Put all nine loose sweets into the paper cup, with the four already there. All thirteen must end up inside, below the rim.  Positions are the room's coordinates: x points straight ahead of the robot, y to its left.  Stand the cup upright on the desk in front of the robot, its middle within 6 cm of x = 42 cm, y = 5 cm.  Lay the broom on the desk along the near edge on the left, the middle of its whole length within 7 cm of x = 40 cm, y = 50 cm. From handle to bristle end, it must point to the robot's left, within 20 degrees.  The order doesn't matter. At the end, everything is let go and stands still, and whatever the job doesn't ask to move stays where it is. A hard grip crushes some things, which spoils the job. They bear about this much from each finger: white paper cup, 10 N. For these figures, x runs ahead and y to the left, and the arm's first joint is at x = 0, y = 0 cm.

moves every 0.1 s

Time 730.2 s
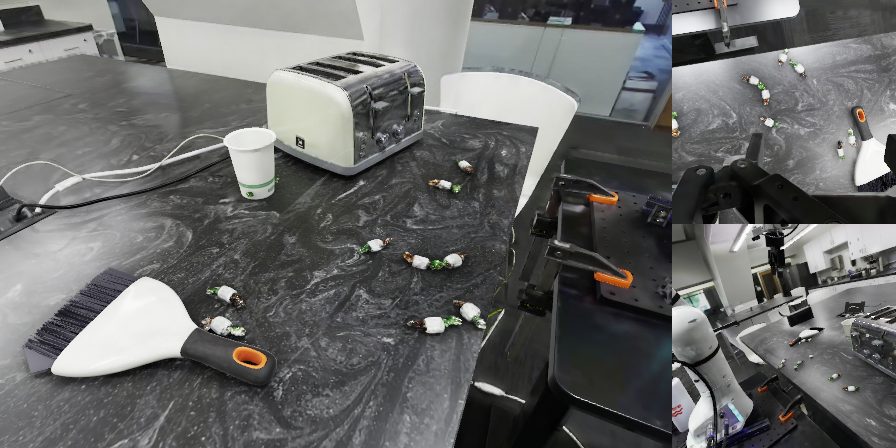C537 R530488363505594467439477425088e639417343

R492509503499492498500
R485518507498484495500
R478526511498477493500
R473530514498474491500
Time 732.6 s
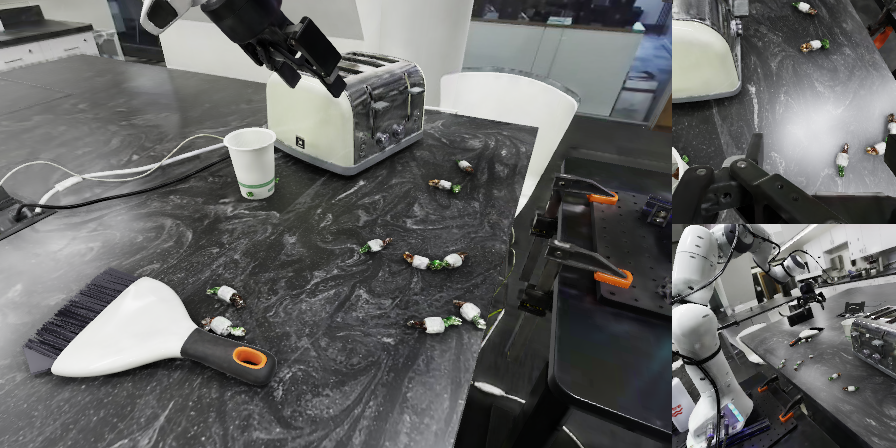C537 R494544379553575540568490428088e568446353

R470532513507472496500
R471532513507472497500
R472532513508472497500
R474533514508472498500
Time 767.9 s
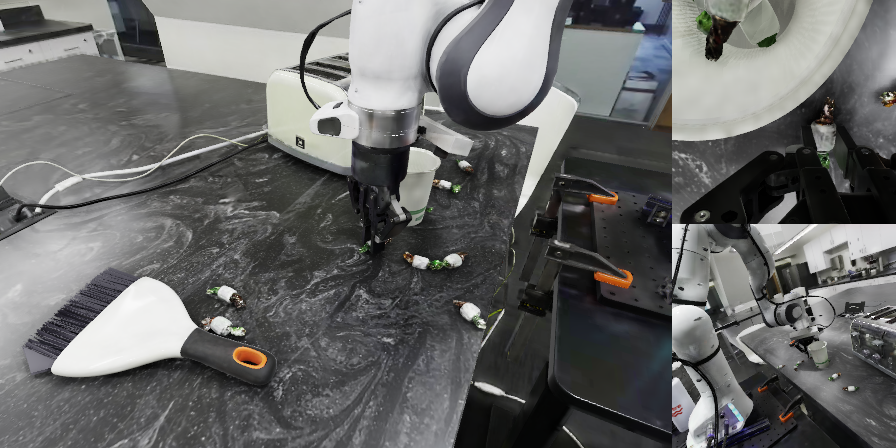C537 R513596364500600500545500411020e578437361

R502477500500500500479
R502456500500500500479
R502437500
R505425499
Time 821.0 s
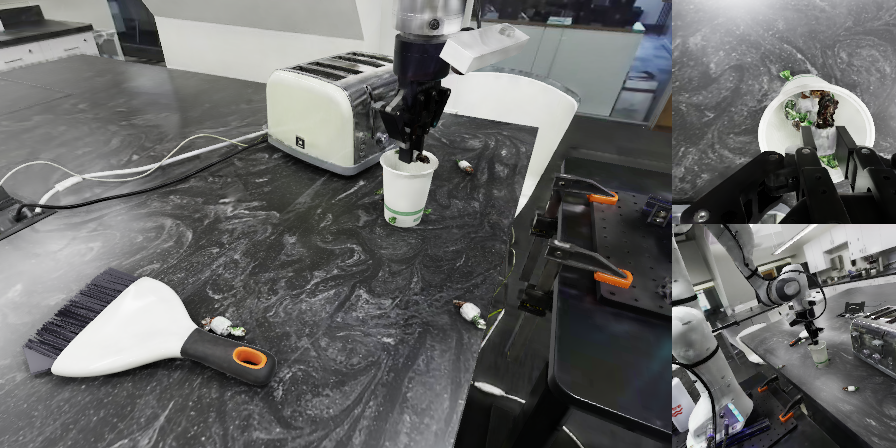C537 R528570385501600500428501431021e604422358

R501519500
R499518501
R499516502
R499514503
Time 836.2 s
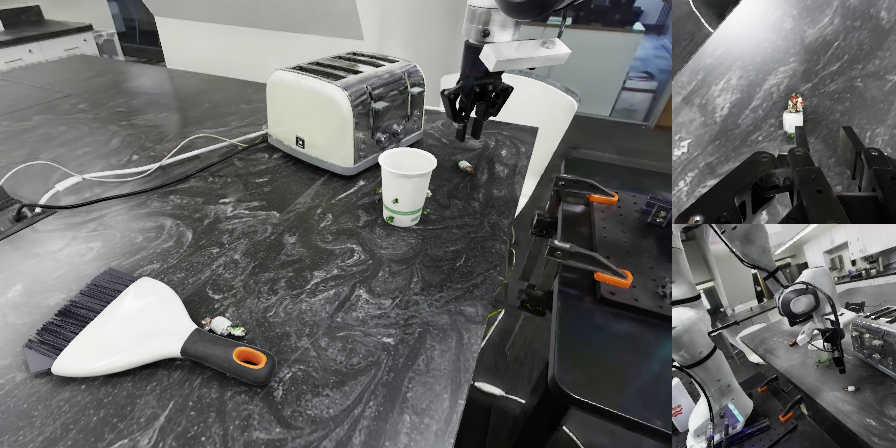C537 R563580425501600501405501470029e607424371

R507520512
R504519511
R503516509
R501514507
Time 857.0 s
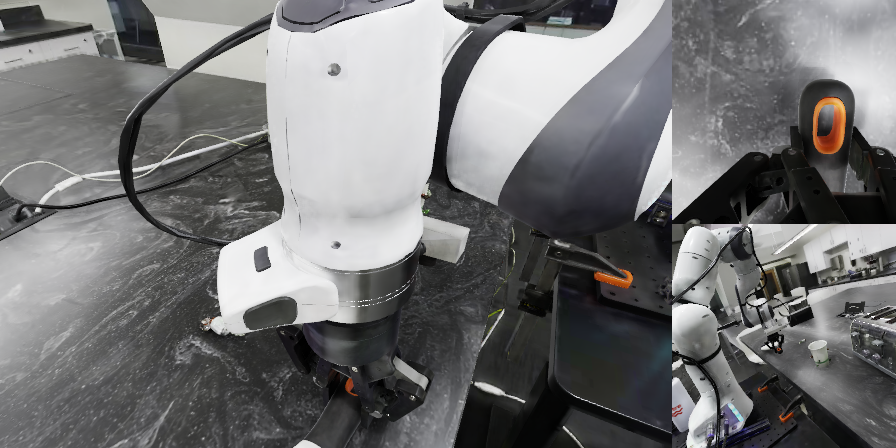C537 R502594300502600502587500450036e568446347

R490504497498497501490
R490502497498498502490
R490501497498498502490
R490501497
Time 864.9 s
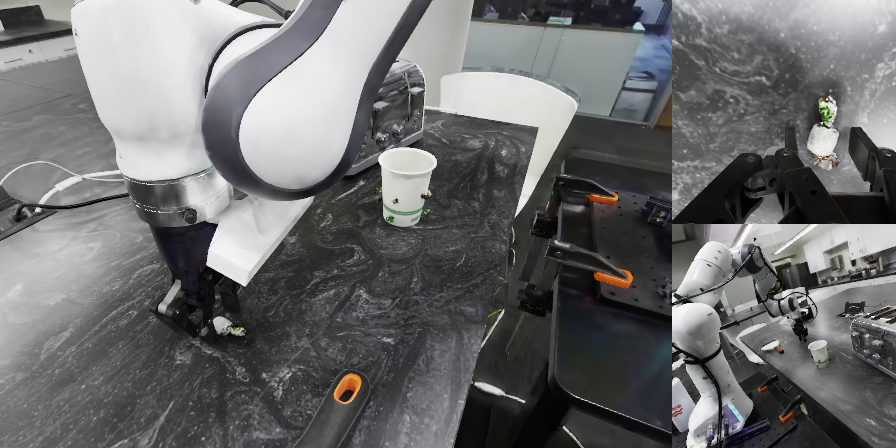C537 R464596326502600500464500407044e558462346

R498501500
hold
hold
hold
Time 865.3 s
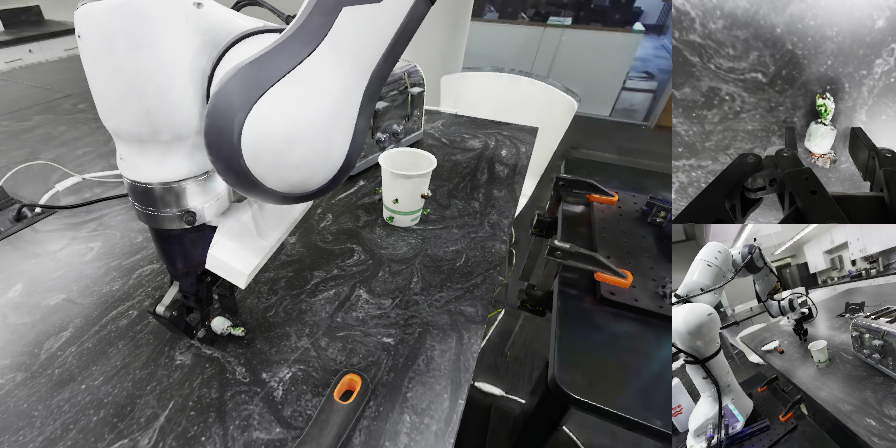C537 R463596326501600499464500407044e558462346

hold
R501500502
R501500502
hold
hold
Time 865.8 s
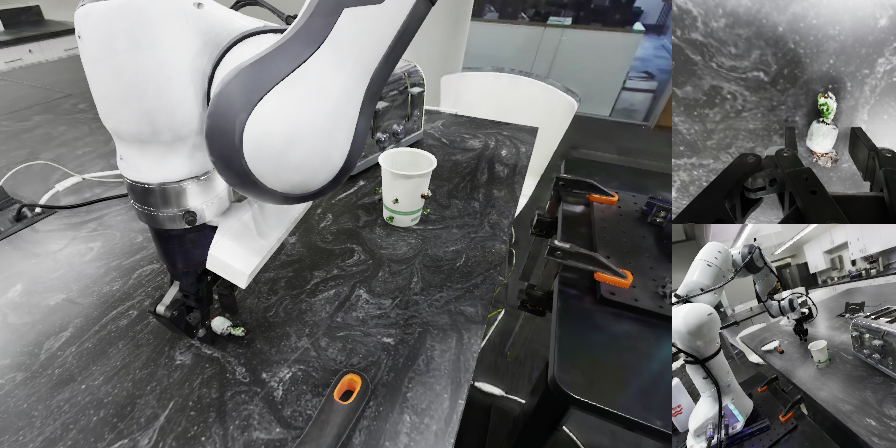C537 R463596327501600500464500407044e558462346

hold
hold
R501499500500500500460
R501499500500500500460
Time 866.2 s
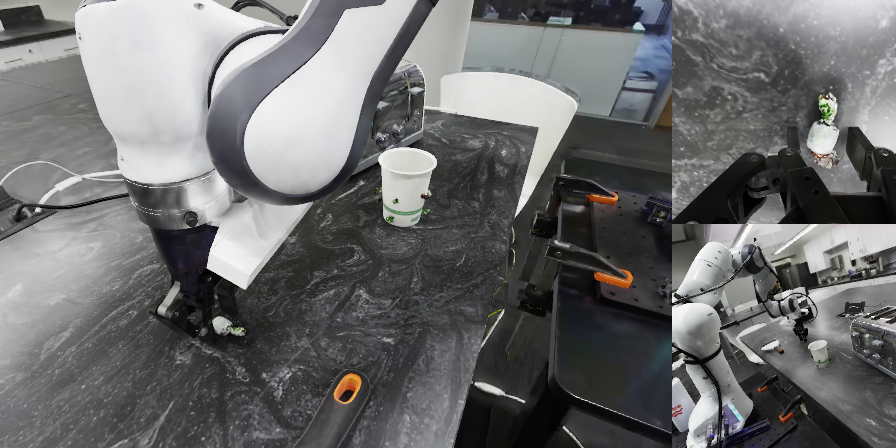C537 R463597327501600500464500407036e558462346

R501499500500500500460
R501499500500500500469
R501498500500500500477
R501498500500500500477
R509480507500500500477
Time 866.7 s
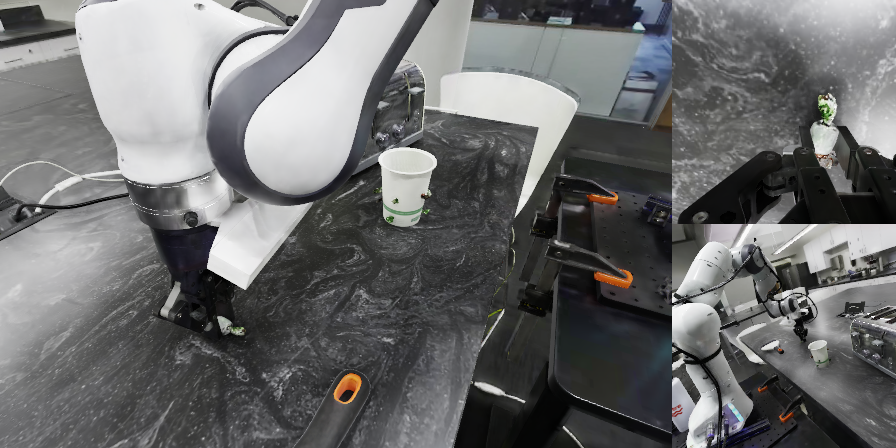C537 R463596327501600500464500407023e558461347

R517461515
R526456524
R533456530
R540462531
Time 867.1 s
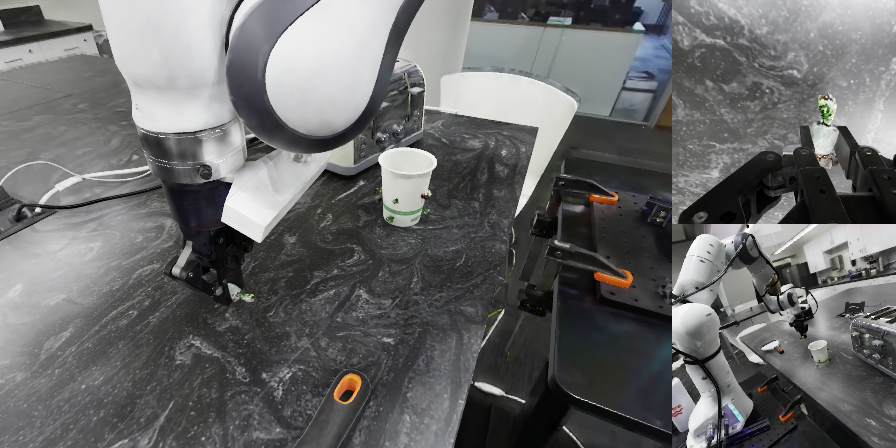C537 R468587333500600502462501407023e563453349

R535474523
R536478521498498499490
R536479520497498499490
R538478523497498500490
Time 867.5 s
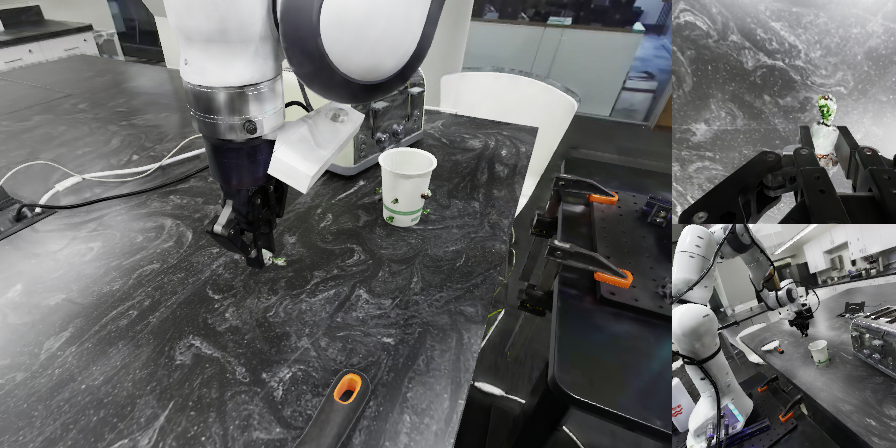C537 R477581342501600503463503407023e570444352

R531480518497498500490
R532479520497498500490
R533479520497498500490
R535478523497499500490
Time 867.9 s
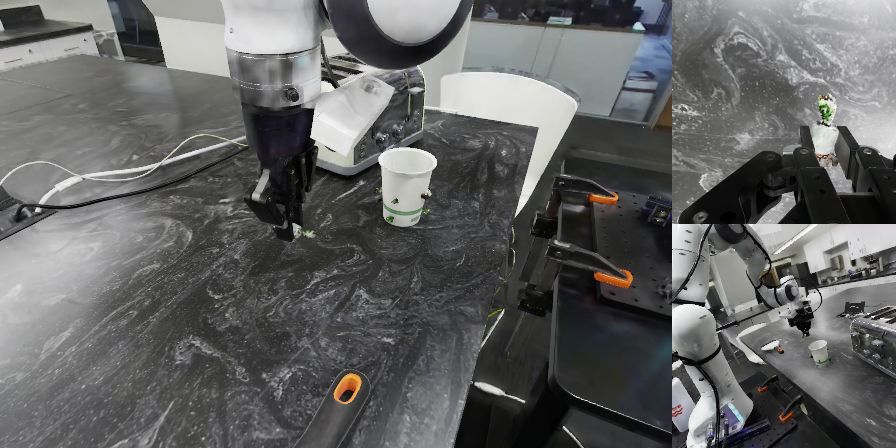C537 R485577350501600503463503407023e577437354

R529481518497499500490
R530480519497499500490
R531480520497498500490
R534479523497498501490
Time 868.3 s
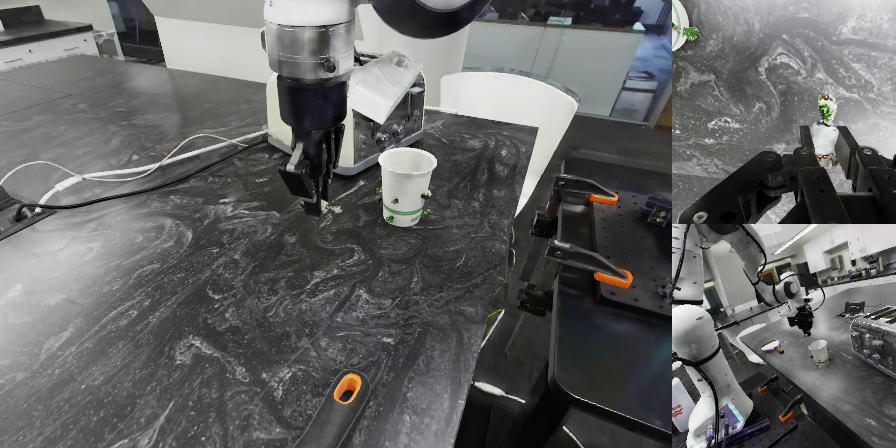C537 R494573358501600503463503407023e584432356

R528482518497498501490
R529482520497499501490
R530482521497499501490
R533481524497498501490
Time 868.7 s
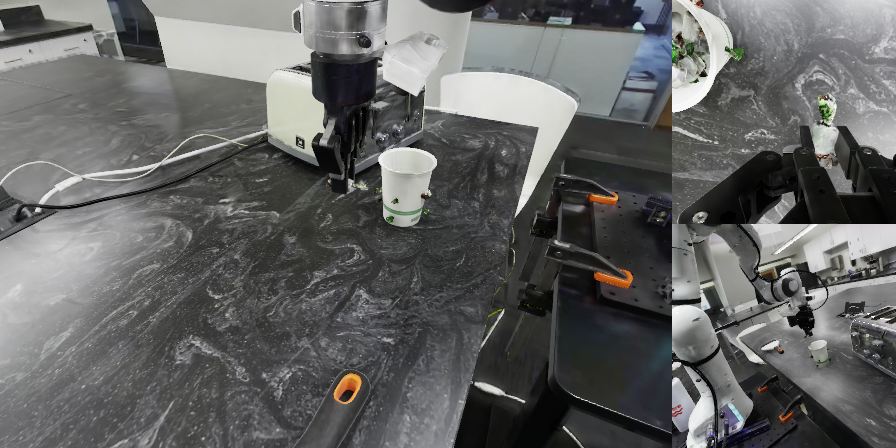C537 R503569366502600502462503407023e591428357

R527483519497498501490
R528484521497498501490
R528484522498498501490
R531485526498498502490
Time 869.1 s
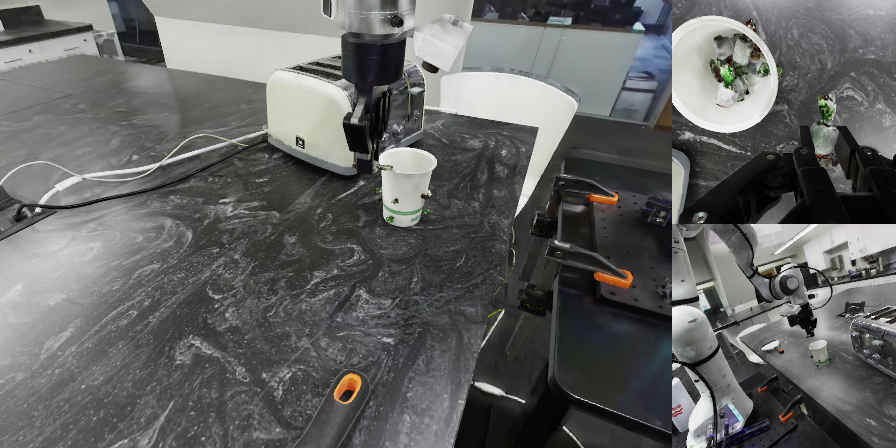C537 R511566373502600501463502407023e598424357

R525486522
R527490524
R528493525
R530496527
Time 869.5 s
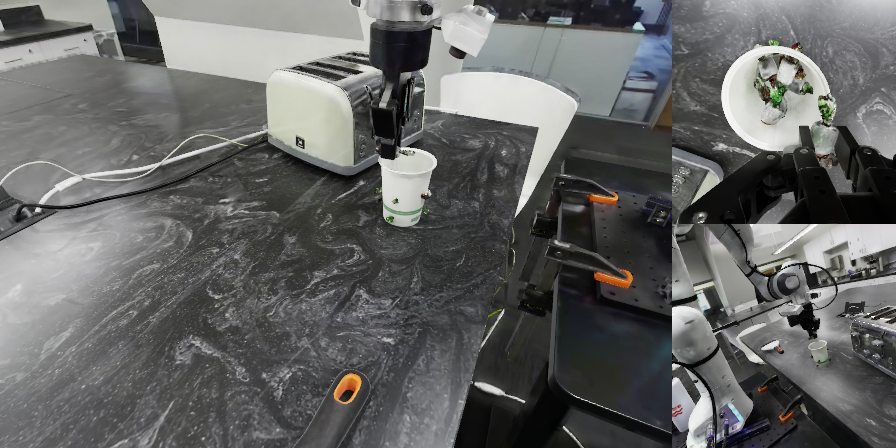C537 R520565381502600501463502407023e604422357

R524497523
R515505515
R506511506
R501515501
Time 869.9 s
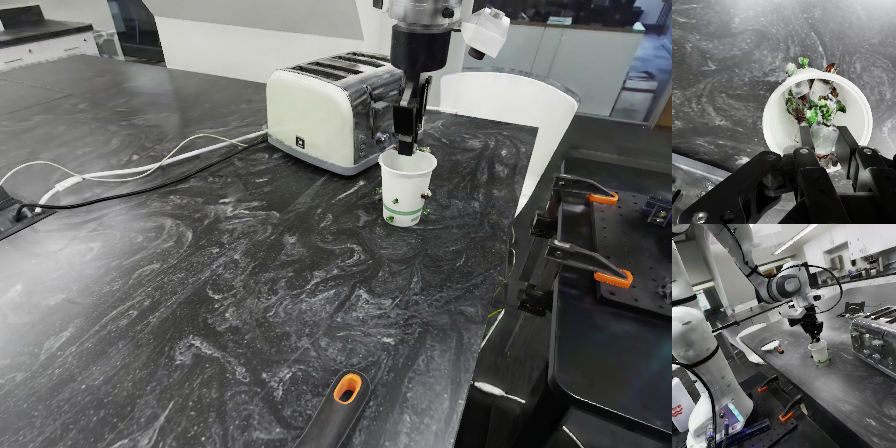C537 R527567386501600501463502407023e606421357

R498517501
R496517502
R494515503
R494513504
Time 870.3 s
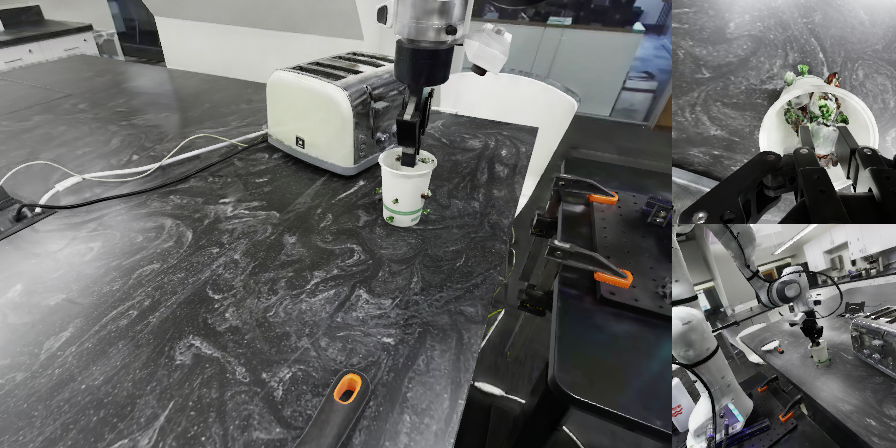C537 R528572386501600501463501407023e603422359

R494512505
R494511505
R494511505
R494509505
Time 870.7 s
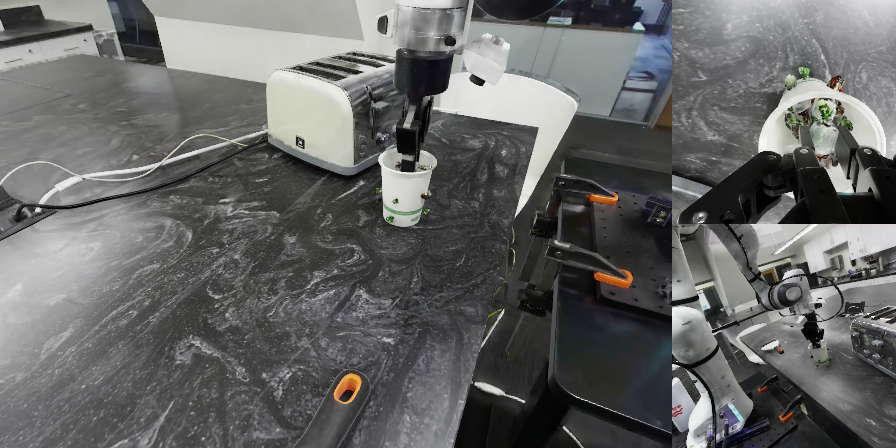C537 R528574386501600500462501407023e601423360

R493506505
R493503505
R493501505
R493501505
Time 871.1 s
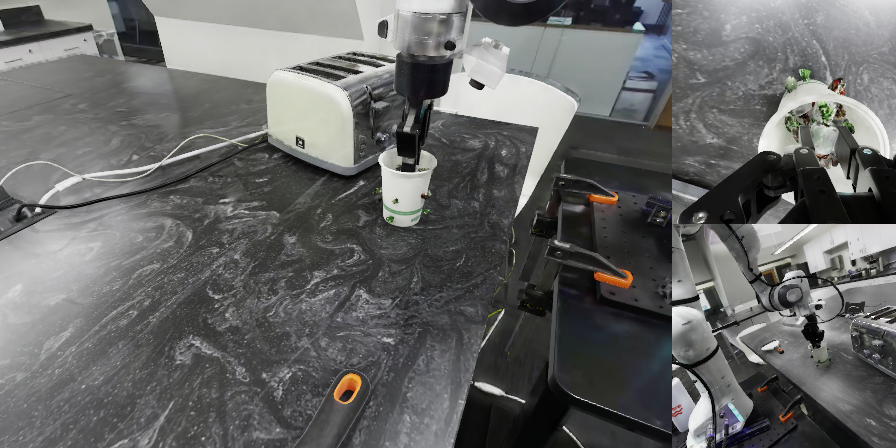C537 R528575386501600500463500407023e600424361

R493501505
R493501504
R494501503
R495501502
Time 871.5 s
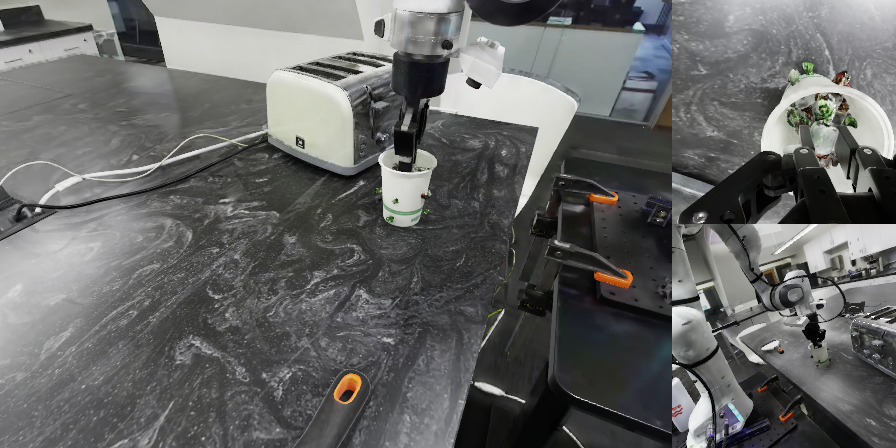C537 R527575387500600500465500407023e599424361

R497501501
hold
hold
R501499498
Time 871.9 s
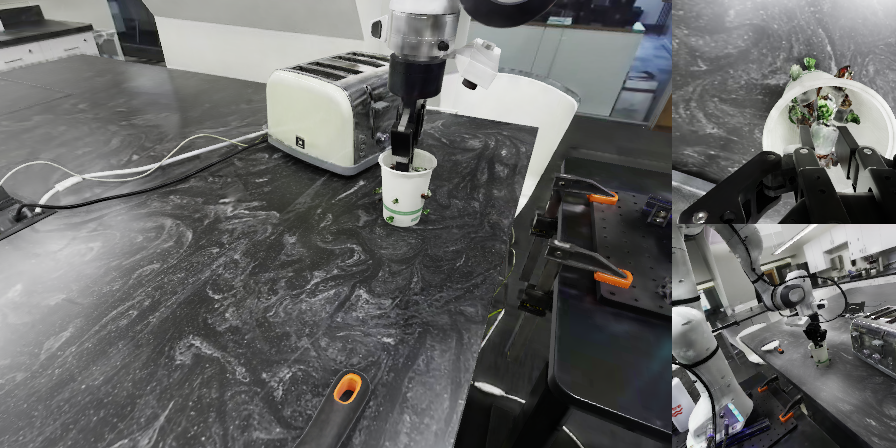C537 R526576387500600500465500406023e599425362

R501499498
R501499498
R501499498
R501499498
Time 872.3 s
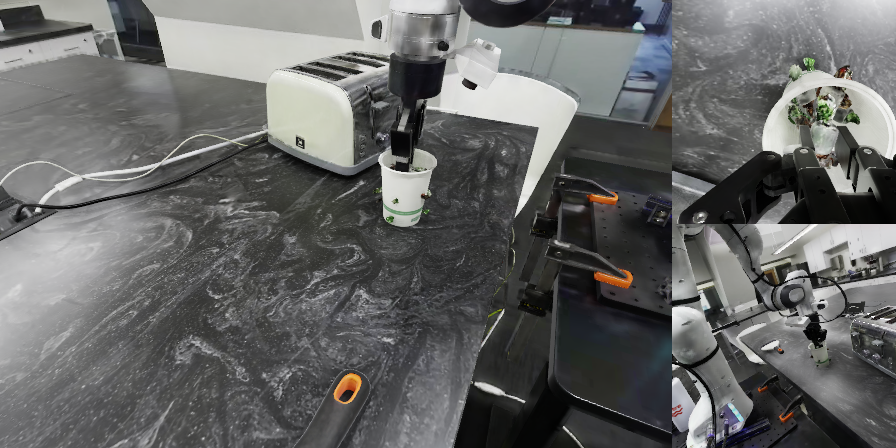C537 R526576387500600500464500407023e599425362

R501499498
R501499498
R501499499
R501499499
R502499499
R502499499
R502499500500501499514
R502498500500501499507
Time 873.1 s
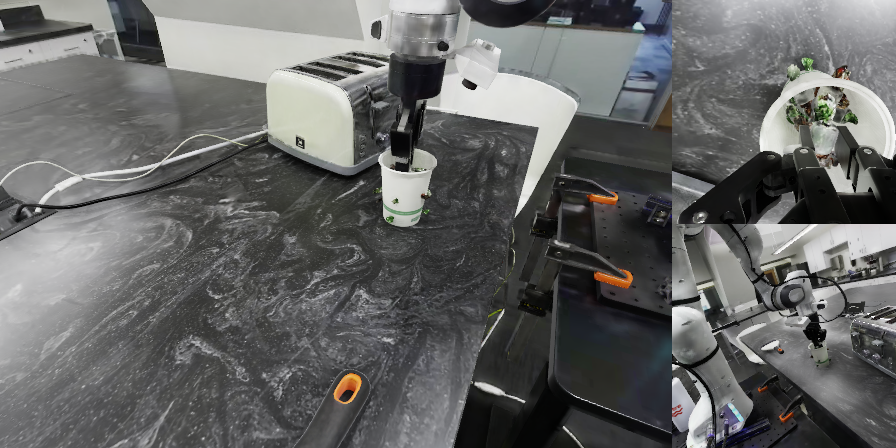C537 R526576387500600500464500407026e599424361

R502481500500501499507
R501464500
R498448501
R495438502
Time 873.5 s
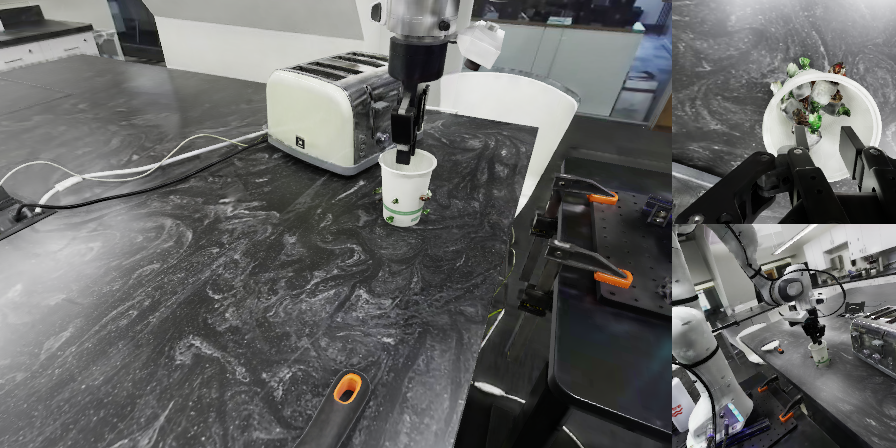C537 R526568387501600499463500407030e604422359

R488437505
R482440508
R485459507
R489478505
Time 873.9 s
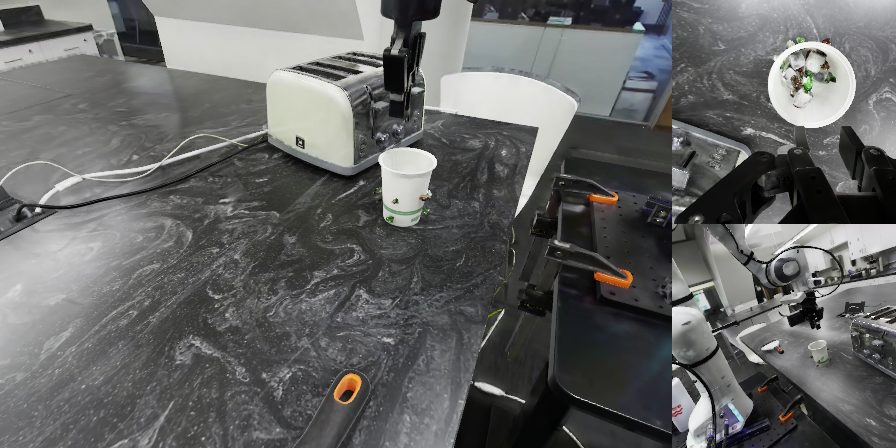C537 R522552388500600500463500407030e613419354

R495494503
R498501501
R498502501
R498502502
R497502502
R497502502
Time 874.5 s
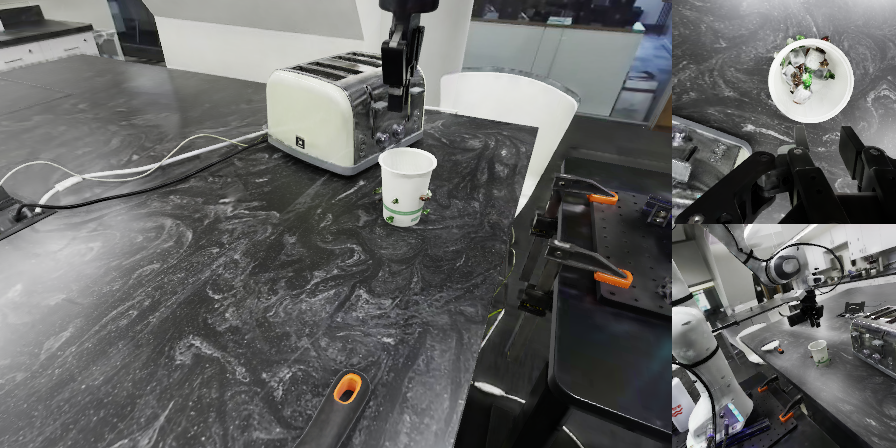C537 R522551389500600500464500407030e614419353

R497502502
R498501502
hold
hold
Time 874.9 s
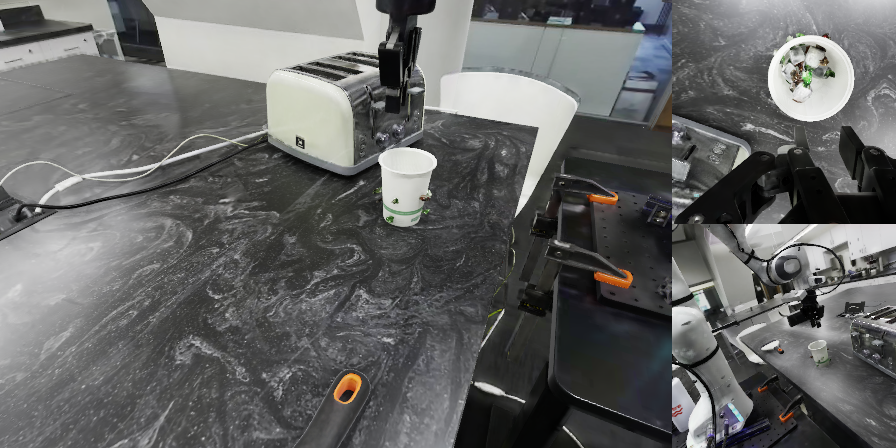C537 R521551389501600500464500407030e613419354

hold
hold
hold
hold
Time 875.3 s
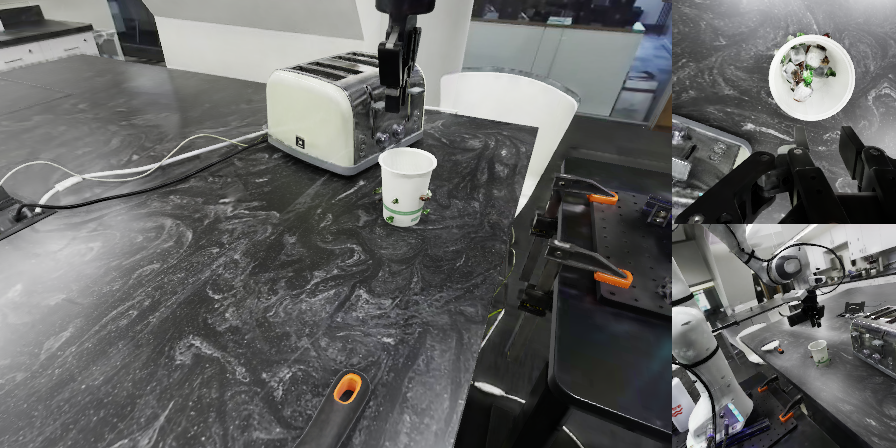C537 R521551389501600500464500407030e612419354

hold
hold
hold
hold
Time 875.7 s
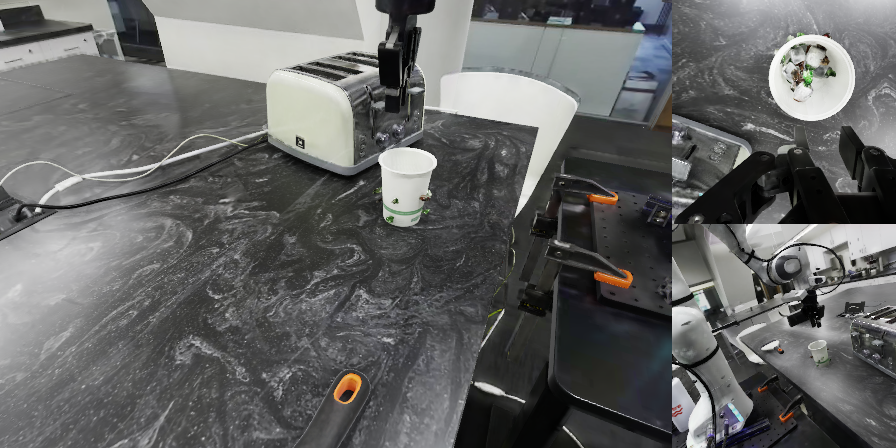C537 R521551389501600500464500407030e612419354

hold
hold
hold
hold
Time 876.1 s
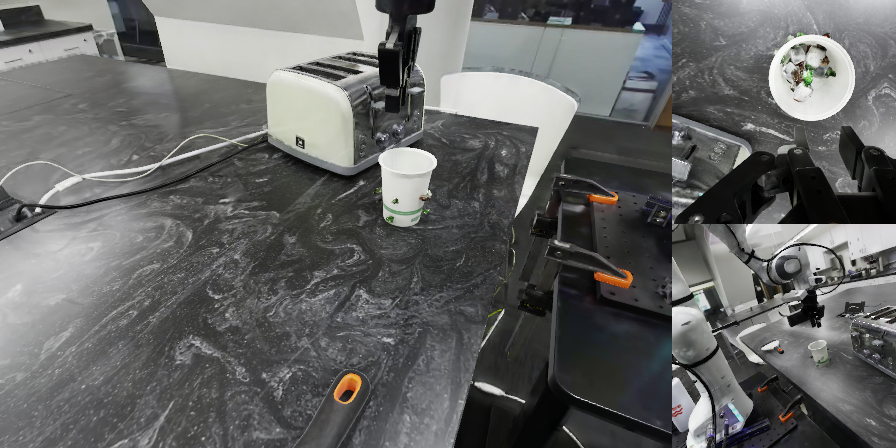C537 R521551389501600500464500407030e612419354

done
